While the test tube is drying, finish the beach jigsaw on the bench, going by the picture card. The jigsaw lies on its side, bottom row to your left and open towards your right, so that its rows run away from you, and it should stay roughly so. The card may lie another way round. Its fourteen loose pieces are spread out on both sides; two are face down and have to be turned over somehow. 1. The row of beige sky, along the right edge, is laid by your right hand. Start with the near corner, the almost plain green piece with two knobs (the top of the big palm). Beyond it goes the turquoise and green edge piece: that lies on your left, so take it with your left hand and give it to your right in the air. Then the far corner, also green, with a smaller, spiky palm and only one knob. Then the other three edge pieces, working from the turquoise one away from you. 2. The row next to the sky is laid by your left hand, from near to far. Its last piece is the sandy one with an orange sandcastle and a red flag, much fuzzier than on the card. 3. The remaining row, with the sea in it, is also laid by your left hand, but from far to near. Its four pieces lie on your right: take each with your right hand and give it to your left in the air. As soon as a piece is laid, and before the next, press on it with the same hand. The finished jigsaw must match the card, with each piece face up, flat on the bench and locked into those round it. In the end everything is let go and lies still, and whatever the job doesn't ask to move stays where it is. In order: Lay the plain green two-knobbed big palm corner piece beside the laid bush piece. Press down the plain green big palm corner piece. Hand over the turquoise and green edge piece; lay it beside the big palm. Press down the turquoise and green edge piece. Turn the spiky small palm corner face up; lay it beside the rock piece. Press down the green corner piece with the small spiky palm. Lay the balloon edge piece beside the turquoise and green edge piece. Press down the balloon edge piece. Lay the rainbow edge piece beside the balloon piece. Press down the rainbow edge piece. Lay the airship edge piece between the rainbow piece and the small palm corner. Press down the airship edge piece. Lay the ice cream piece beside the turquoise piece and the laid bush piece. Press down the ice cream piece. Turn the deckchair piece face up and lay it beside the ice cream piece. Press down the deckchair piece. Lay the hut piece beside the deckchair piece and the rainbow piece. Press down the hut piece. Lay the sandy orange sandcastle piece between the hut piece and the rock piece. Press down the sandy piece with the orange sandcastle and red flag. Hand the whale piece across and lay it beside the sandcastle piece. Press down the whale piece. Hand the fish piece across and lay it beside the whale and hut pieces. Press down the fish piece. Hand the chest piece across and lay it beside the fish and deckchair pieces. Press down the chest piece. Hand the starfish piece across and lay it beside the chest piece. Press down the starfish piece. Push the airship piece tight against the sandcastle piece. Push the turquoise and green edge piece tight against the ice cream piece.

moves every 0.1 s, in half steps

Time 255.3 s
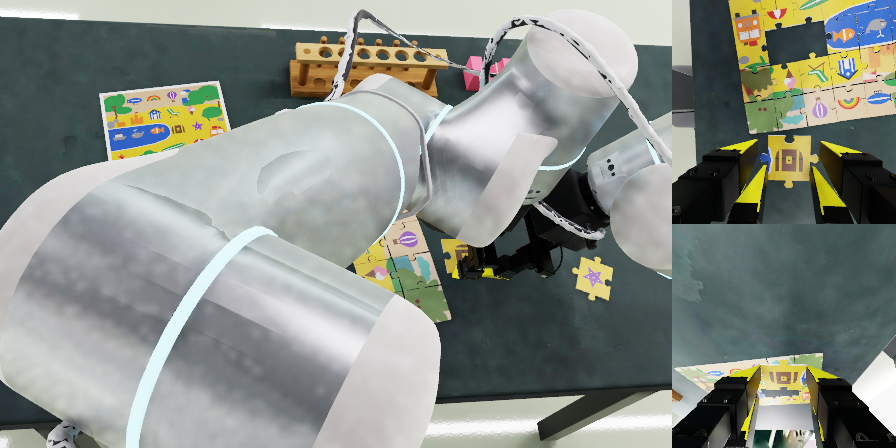C560 R576698355449586495508500400050e658563284 L569696354500600500492500600063e496566274

L499516502
L496512501
L496512501
L497514503
L494514502
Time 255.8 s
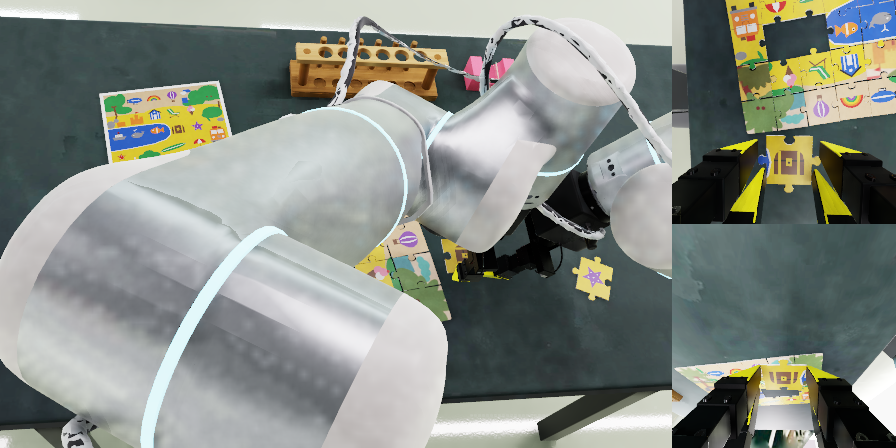C560 R576698355449586495508500400050e658563284 L570698354500600500492500600063e497567275

L494512502
L494510502
L496508501
L496506501
L496504501
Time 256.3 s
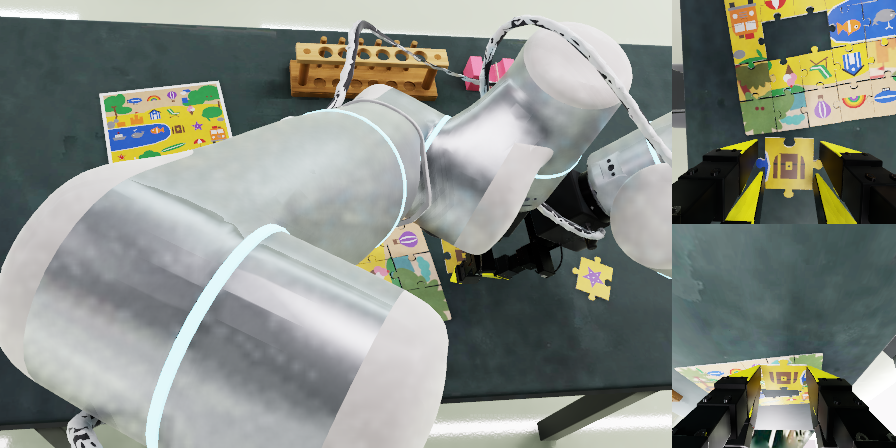C560 R576698355449586495508500400050e658563284 L569699354500600500492500600063e498568275

L496504501
L496504501
L496502501
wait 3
L498500501501498502481
L500500500501498502481
L500500500500500500490
